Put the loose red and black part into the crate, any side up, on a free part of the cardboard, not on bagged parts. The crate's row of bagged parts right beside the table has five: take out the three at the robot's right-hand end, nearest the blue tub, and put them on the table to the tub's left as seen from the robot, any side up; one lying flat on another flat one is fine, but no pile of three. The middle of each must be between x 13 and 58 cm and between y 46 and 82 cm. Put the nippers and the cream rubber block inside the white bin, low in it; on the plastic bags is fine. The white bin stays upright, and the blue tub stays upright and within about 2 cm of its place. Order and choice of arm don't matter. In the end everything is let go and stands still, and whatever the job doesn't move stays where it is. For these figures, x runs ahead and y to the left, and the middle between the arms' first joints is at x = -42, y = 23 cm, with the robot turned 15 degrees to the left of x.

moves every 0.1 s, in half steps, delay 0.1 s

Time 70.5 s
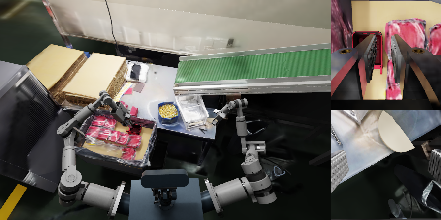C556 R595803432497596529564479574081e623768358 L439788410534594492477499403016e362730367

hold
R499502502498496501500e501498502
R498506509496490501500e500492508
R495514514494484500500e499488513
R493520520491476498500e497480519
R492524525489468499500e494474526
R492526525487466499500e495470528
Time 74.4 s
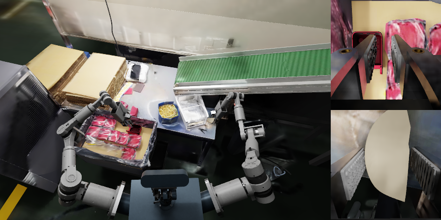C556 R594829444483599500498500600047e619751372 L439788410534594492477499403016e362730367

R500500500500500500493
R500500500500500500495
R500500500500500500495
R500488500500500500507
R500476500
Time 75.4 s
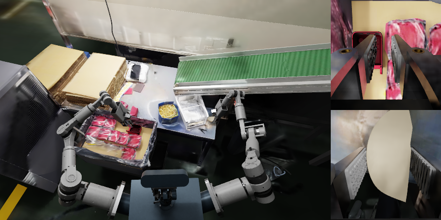C556 R594824444483599499497500600045e621750372 L439788410534594492477499403016e362730367

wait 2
R500496494498504501500e503502497
R505488480496510501500e516506492
R511480462492518502500e530512482
R517476444490524501500e539516475
R520474433487524497500e544516472
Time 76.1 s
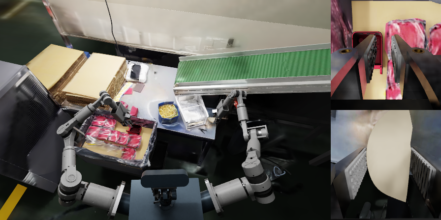C556 R594820438481598497508504600045e624751370 L439788410534594492477499403016e362730367

R524476424484524496500e544514472
R522478426486522495500e542512472
R518484435490516494500e535510474
R513492462495508495500e519506487
R506498484e507502496
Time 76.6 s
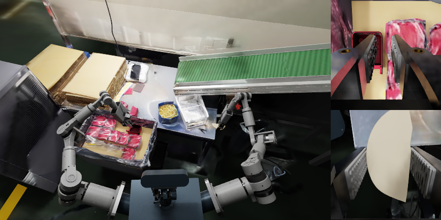C556 R599814419484598489528516595045e634754364 L439788410534594492477499403016e362730367

hold
hold
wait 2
R492500500499502498500e490504503
R465502501501510496500e466518505
R430498502506520492500e437534504
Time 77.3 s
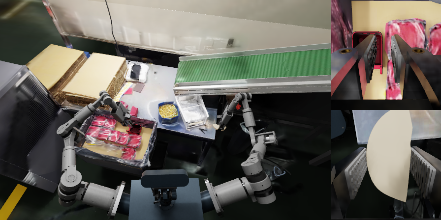C556 R598814419486598489532515593045e630757363 L439788410534594492477499403016e362730367

R404492504510530491500e412544504
R391482503513536493500e397544502
R391474501513540495500e390540497
R401468499512540499500e397532494
R420470496511534501500e417522490
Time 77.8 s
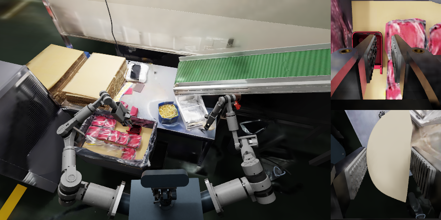C556 R573809419492600503564503577045e610766363 L439788410534594492477499403016e362730367

R452480498507522502500e449514493
R479492499502508501500e479506497
R496498499
hold
hold
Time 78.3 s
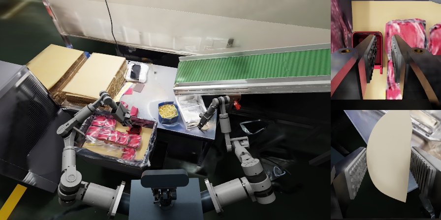C556 R566807419492599507571501570045e600768363 L439788410534594492477499403016e362730367

hold
R495502512502504501500e498498501
R483508537503514503500e489492507
R468518568505524505500e477484516
R457524590508534506500e468478521
R451530599510540506500e462472522
R449534600512540505500e458470523
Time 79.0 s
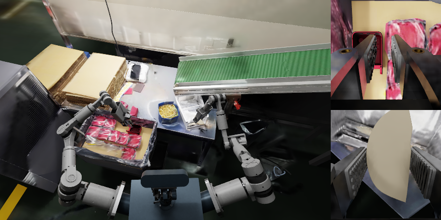C556 R560811436490598515585500552045e596764366 L439788410534594492477499403016e362730367

R453534591510536506500e460468521
R462530576509530504500e464470520
R473522556509524502500e471476514
R483514531504512501500e482484509
R492506510e493492504
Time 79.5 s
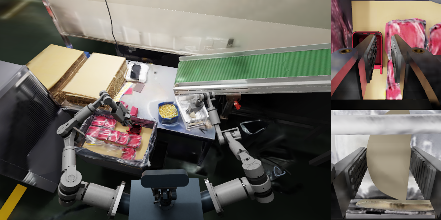C556 R550819456493596527597500525045e587758370 L439788410534594492477499403016e362730367

hold
hold
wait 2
R500508500
R500514500
R500510500
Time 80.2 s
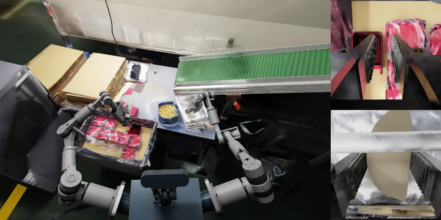C556 R550820457493596527597500525045e586757370 L439788410534594492477499403016e362730367

R500508500
R500510500
R500506500500500500514
R499502498500500500514
R500500500500500500512
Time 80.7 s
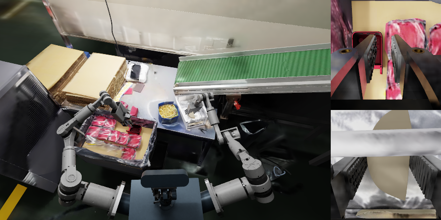C556 R550821457493596527597500525050e586758370 L439788410534594492477499403016e362730367

R500500500500500500505
hold
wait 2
R501490498
R501478496
R501472498
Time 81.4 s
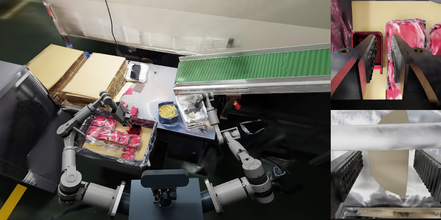C556 R550820456493596527597500525056e586758370 L438788410534594492477499403016e362730367

R501470498
R501476498
R500488500
hold
hold
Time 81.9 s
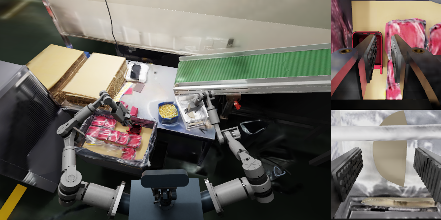C556 R550816455493596527597500525056e587758370 L438788410534594492477499403016e362730367

hold
R504498491498498501500e504502499
R512496466494486500500e521512494
R520492435491472498500e540522488
R532492407488464495500e555530480
R540492384486456493500e564532475
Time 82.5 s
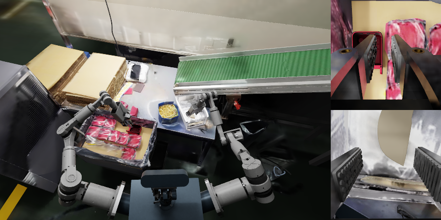C556 R552813445490597520592501539056e592760369 L438788410534594492477499403016e362730367

R543494371484450494500e565532473
R546496373484450494500e561528472
R541496394488460493500e547522475
R529500435494476493500e531512484
R512502476498490499500e513506493
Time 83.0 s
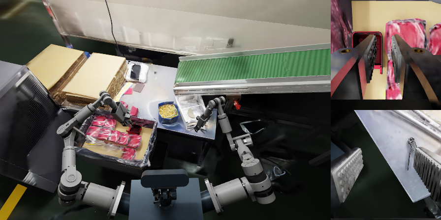C556 R562812413491600503568504573056e606767363 L438788410534594492477499403016e362730367

R503500497
hold
hold
hold
R501508502503498505500e507510488
R500526508511496520500e529534460
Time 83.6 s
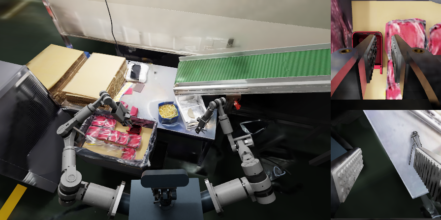C556 R563812413490599503567504574056e609769360 L438788410534594492477499403016e362730367

R510542514519494532500e551558427
R532542521528496536500e565566399
R553528521533502531500e568562387
R562514515530504521500e558546398
R550506508521504511500e538526430
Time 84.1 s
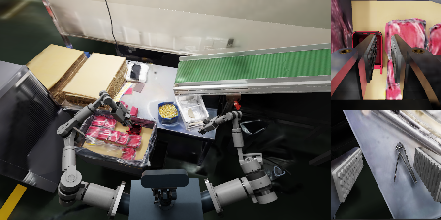C556 R570819420462588528562502578056e621781341 L438788410534594492477499403016e362730367

R523504500509502502500e515510469
R505504497
hold
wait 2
R495510505501500502496
R490520509
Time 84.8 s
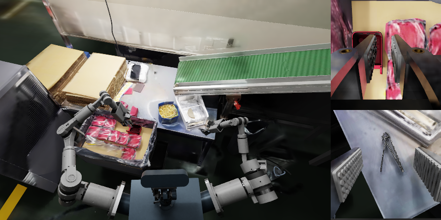C556 R574819420461587532563499578056e625784333 L438788410534594492477499403016e362730367

R493518506
R493516506498500501494
R492520508500500500494
R491518506500500500495
R492516502
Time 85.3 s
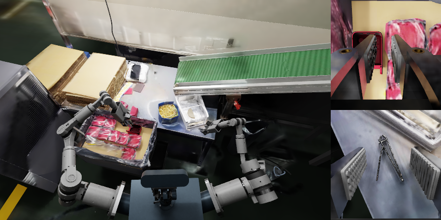C556 R572825422461586532563500578047e623785333 L438788410534594492477499403016e362730367

R493518504
R495516503
R498508501500500500495
R500502500500500500495
R500500500500500500495
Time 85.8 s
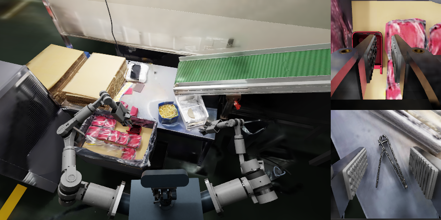C556 R571827423461586532563500578043e622785333 L438788410534594492477499403016e362730367

R500500500500500500494
R500500500500500500494
R500500500500500500494
R500500500500500500494
R500500500500500500494
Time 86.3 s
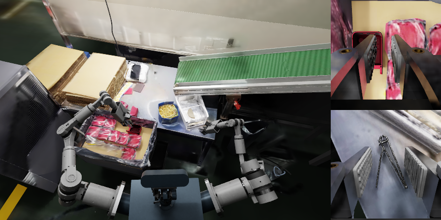C556 R571827423461586532563500578035e622785333 L438788410534594492477499403016e362730367

R500500500500500500494
R500500500500500500494
R500500500500500500494
R500500500500500500494
R500500500500500500494
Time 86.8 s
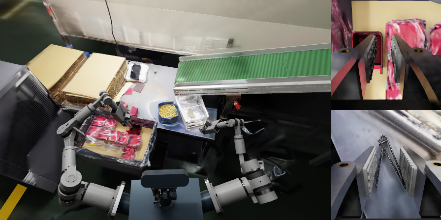C556 R571827423461586532563500578025e622785333 L438788410534594492477499403016e362730367

R500500500500500500494
R500500500500500500494
R500500500500500500494
R500500500500500500494
R500500500500500500495
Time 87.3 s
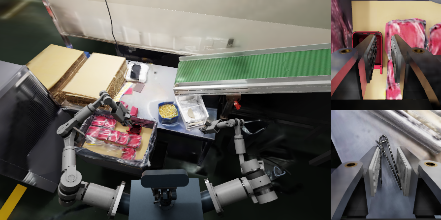C556 R570827423461586532563499578016e622785333 L438788410534594492477499403016e362730367

R500500500500500500494
R500500500500500500494
R500500500500500500495
R500500500500500500495
R500500500499500498495
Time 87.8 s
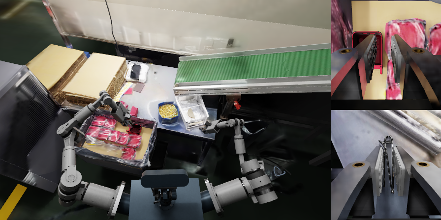C556 R570827423461586532563499578011e622785333 L438788410534594492477499403016e362730367

R500500500500500500495
R500488500500500500507
R500476500
R500474500
R501470502
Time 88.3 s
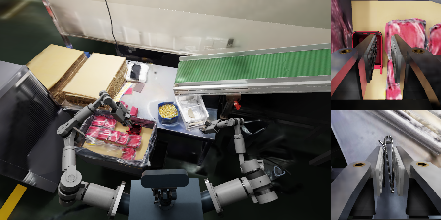C556 R570824422461587531563500578011e622785334 L438788410534594492477499403016e362730367

R501472502
R501474502
R501486502
R501496502
hold
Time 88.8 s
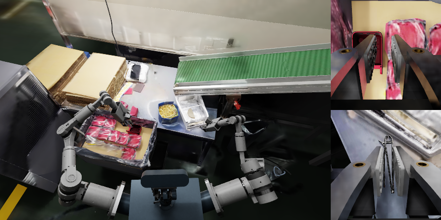C556 R570820423461587532563500578011e621782339 L438788410534594492477499403016e362730367

hold
R468484498496484501500e489486530
R419452490488454503500e468458585
R413438491488450503500e462448594
R455460503496476501500e480470551
R490490503
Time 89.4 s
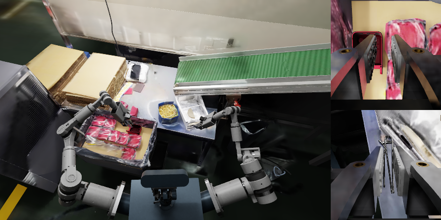C556 R557811421454587515541505591011e617777350 L438788410534594492477499403016e362730367

hold
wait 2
R485506529499512504500e483500506
R450524587494536510500e444494523
R425540618489550513500e416486536
R433534585490536511500e429484529
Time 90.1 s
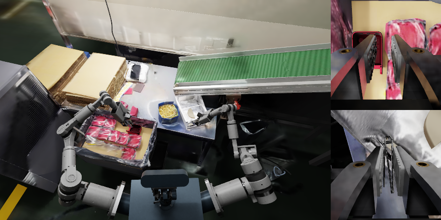C556 R549816437454586522560512579011e610775354 L438788410534594492477499403016e362730367

R465514532495514505500e466492513
R489502505
hold
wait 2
R500506500
R502514499
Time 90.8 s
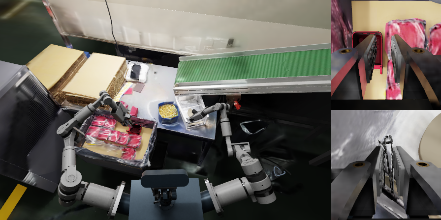C556 R544818441453585523564515575011e603774356 L438788410534594492477499403016e362730367

R500512500
R500508500
R500508500
R499506498500500500523
R499502498499500498523
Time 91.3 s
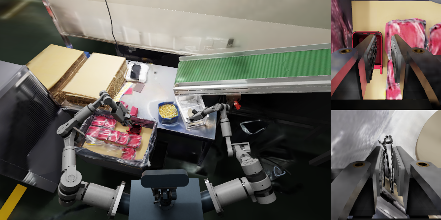C556 R545820441453585523564515575015e603774356 L438788410534594492477499403016e362730367

R500500500499500498519
R500500500500500500506
hold
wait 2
R502488499
R503476497
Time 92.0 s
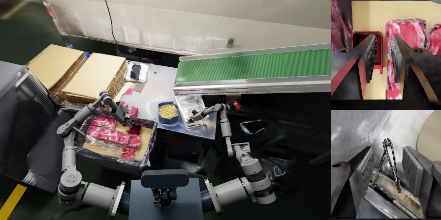C556 R545820441454586523565515575032e603774356 L438788410534594492477499403016e362730367

R503472497
R503472497
R503480497
R502490499
hold
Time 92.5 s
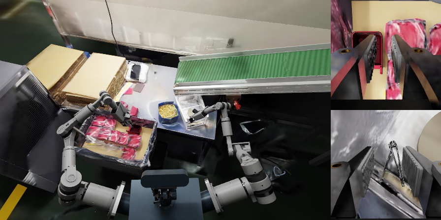C556 R545815440453585523564515575032e604772358 L438788410534594492477499403016e362730367

hold
hold
R514460507e515482517
R538384513e544446549
R545366515e549436553
R526430512e524466527
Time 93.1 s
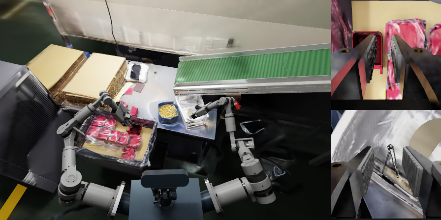C556 R550800441453585523564516575032e608768362 L438788410534594492477499403016e362730367

R508484506
hold
hold
hold
hold
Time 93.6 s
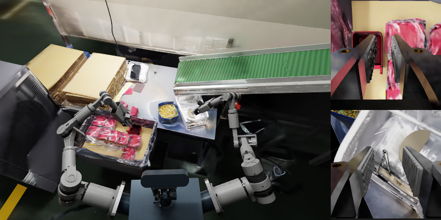C556 R552794442453585524565514575032e611763365 L438788410534594492477499403016e362730367

hold
hold
hold
hold
hold
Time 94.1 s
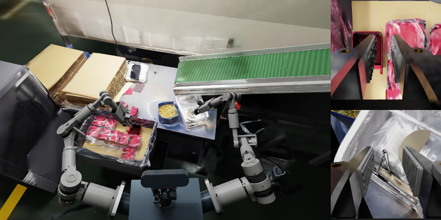C556 R552794442453585524565514575032e611763365 L438788410534594492477499403016e362730367

hold
hold
hold
hold
